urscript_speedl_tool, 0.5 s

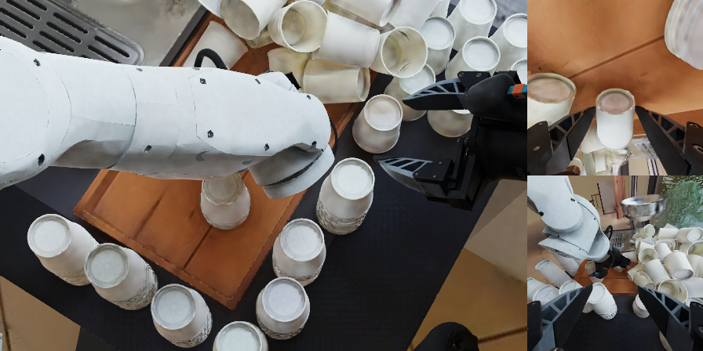R 141 771 263, -77 57 27, 42 15 89, 70. L -48 934 358, -24 87 43, -83 5 -56, 61. Camera 959, 0 96 28, 100 0 0

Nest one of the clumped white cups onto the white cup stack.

speedl(in_tool([0.000, 0.000, 0.000, 0.00, 0.00, 0.00]), a=5) # right
rq_move(28) # right
speedl(in_tool([0.000, -0.001, 0.000, 0.01, 0.00, 0.01]), a=5) # left
rq_move(81) # left
